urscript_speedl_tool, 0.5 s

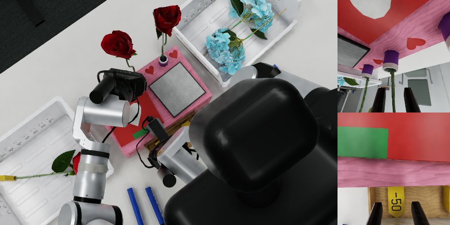R -12 1295 133, -18 95 26, 82 0 58, 42. L -113 1176 340, 21 78 59, -97 9 21, 28. Camera 1354, 0 98 19, 100 0 0

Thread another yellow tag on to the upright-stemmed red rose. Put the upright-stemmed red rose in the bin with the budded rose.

speedl(in_tool([-0.017, -0.001, 0.053, 0.00, 0.00, 0.00]), a=5) # right
rq_move(136) # right
speedl(in_tool([-0.023, 0.000, 0.039, 0.00, 0.00, 0.00]), a=5) # left
rq_move(176) # left
